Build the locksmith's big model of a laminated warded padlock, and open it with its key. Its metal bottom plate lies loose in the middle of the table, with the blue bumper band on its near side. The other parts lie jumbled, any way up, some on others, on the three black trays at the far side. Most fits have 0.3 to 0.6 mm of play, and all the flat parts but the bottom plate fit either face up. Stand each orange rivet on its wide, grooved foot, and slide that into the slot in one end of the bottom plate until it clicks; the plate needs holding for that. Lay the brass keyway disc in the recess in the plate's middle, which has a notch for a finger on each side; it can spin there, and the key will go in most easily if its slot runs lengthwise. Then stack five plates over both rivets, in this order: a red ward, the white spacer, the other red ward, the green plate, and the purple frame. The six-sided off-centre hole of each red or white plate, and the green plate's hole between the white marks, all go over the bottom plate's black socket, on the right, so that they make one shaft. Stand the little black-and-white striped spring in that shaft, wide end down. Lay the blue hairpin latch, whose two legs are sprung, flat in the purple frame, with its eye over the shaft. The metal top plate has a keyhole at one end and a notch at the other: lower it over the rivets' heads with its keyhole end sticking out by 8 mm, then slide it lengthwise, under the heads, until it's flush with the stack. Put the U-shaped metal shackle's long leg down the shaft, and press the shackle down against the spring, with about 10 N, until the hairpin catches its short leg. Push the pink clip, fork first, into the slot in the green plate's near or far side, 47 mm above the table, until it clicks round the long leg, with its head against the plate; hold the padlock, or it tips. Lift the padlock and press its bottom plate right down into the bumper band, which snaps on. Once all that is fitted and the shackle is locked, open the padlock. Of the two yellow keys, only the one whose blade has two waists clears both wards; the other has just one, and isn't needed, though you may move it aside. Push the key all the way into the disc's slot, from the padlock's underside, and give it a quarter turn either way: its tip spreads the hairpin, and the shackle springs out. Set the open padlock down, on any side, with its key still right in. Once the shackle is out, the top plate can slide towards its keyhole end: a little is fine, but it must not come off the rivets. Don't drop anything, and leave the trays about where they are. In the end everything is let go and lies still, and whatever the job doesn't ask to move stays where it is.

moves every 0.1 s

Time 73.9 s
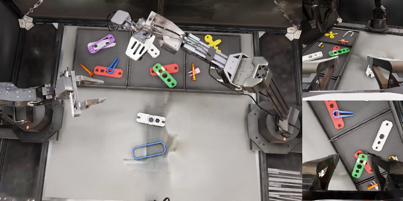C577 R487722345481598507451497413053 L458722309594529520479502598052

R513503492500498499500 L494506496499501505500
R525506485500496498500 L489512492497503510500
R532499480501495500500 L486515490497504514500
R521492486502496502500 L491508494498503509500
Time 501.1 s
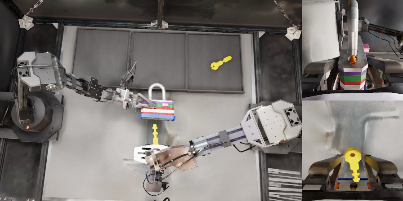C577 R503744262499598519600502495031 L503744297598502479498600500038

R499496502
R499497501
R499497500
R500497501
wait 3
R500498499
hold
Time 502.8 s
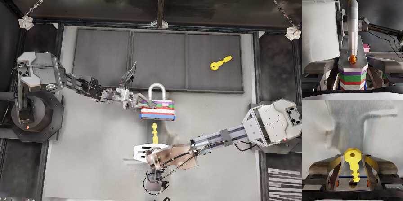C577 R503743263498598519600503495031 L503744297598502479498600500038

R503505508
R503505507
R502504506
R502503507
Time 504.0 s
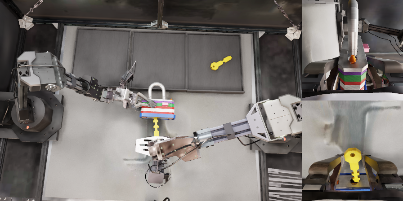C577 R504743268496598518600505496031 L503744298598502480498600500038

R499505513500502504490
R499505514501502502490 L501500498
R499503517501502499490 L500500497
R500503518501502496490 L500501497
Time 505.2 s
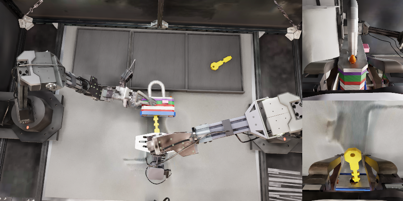C577 R505743270500599515600501498031 L503744300598503482497600500038

R497506530503504503490 L501500492
R498505533503505504490 L501499491
R498504534503505505490 L500500490
R497503535503505504490 L500500490
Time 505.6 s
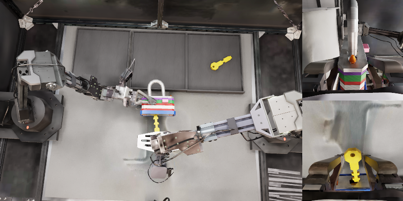C577 R505743270494599515600506499031 L503744301598503483497600500038

R498504537503505502490 L501499489500503500490
R499504539504506502490 L501499488500503500490
R499505538504506501490 L501499487500504499490
R498503540504506497490 L500500485500504500490
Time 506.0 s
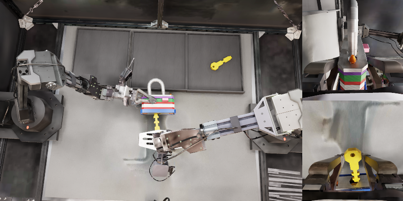C577 R505743272492599514600508499031 L503744302599503484497600499038

R498504542504505493490 L501499484500505499490
R497506541504506494490 L501500483500505500490
R496507540504507496490 L501500482501505500490
R496507540504507498490 L501500480501506500490
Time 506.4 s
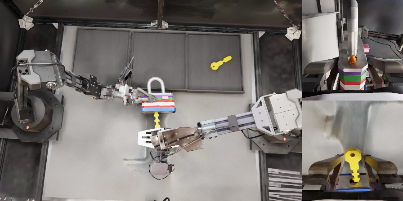C577 R505742273496599515600504500031 L503744303599502486498600499038

R496507539504507498490 L500501480500506500490
R495507538504506498490 L501500479501507500490
R496507538504507498490 L501501479501506500490
R496507538504507499490 L501500478500507500490
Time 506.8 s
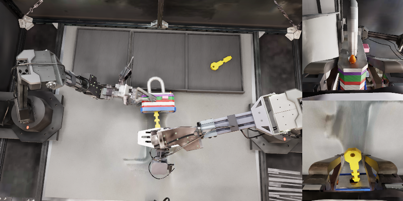C577 R505742273496599515600504500031 L503744304599502486498600499038

R496507538504507499490 L501502479500507500490
R496508537503506499490 L501501478501507500490
R496507537503507499490 L501501478501507500490
R497508537504507498490 L501501479500506500490
R497508537504506499490 L501500479501506500490
R496507537504506499490 L500501478500507500490
R497508538504507498490 L501500478500507500490
R497508526504507499490 L501500479500506500490
R496508515504507499490 L501501478501507500490
R496508505504506498490 L501500478501507500490
R497507496504504498490 L501500479500506500490
R499507490503503498490 L501501481500506500490
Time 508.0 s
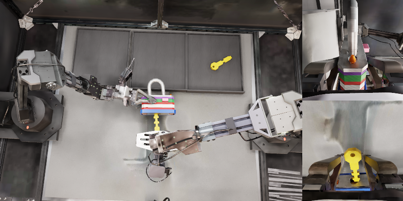C577 R505742270497599516600504496031 L503744301598502483498600500038

R499507490502503499490 L501500485500504500490
R498507491502502499490 L500501493
R499508497502502498490
R498507496 L500500506
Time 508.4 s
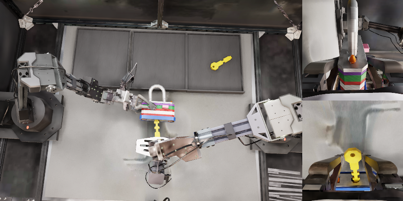C577 R505742266498599516600503494031 L503744296597502478498600500038

R498507495 L500501508
R498507493 L500501508
R499507490 L499501507
R499507489 L500500506
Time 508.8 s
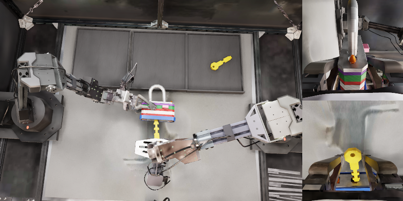C577 R504742265498598517600503493031 L503744296598502478498600500038

R500508489 L500501506
R500508489 L500501505
R500509492 L500501504
R500508496
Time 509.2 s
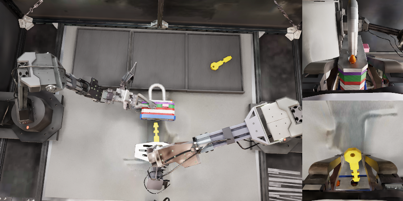C577 R504742263498598517600504494031 L503744297598502479498600500038

R500509497
R500508497
R500509497
R501509498
R500506498
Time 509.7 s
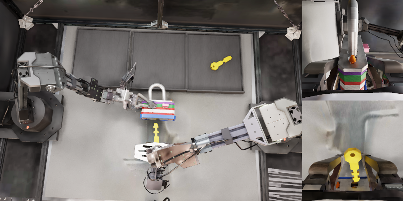C577 R504743262499598518600503494031 L503744297598502479498600500038

R500504498
R500502500
hold
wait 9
R500500503501505503490
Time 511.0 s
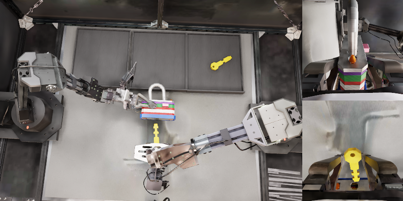C577 R504744262499598518600503493031 L503744297598502479498600500038

R499498505501510506490
R500498507501507505490
R501496507500503503490
R501496505
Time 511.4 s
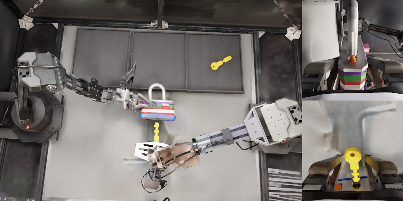C577 R503745263496598519599507486031 L503744297598502479498600500038

R502497504
R502496504
R501497504
R500497503
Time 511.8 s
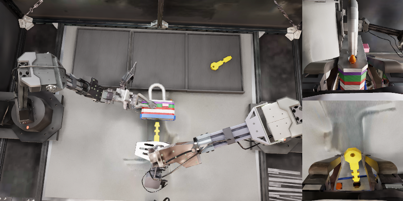C577 R503744264495598519599508486031 L503744297598502479498600500038

R500499502
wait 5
R500500503500500499490
R501500505500501498490
R500500508
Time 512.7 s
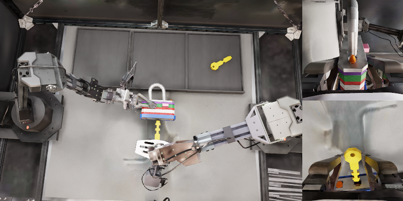C577 R504744265496598519598507484031 L503744297598502479498600500038

R499500508
R499500506
R499500506
R501500506
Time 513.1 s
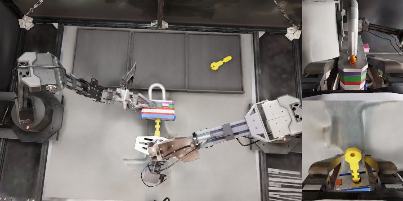C577 R504744268497598519598507483031 L503744297598502479498600500038

R502500506
R500500507500499503490
R500501506500499505490
R498500506500499505490
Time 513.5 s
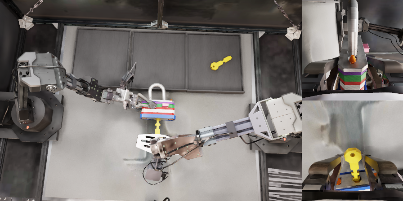C577 R504744270493598519598510485031 L503744297598502479498600500038

R498500507500500504490
R499500508500500500490
R500500508500500496490
R500499508500500493490
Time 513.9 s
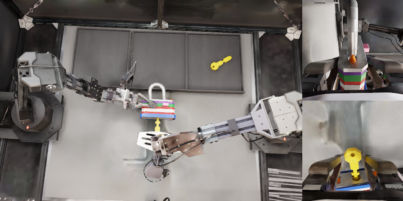C577 R504743271493598519598510485031 L503744298598502480498600499038

R500501509500500492490
R500502508501501494490
R498502506501501497490 L499501498
R499503505 L499502497
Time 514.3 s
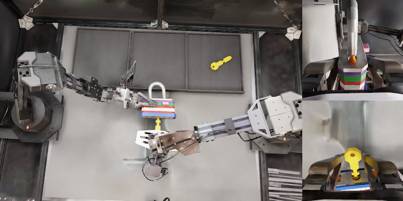C577 R504743272497598518599505485031 L503744298598502481498600499038

R498503506 L499502496
R498503505 L499500498
R498503505 L499501497
R498503504
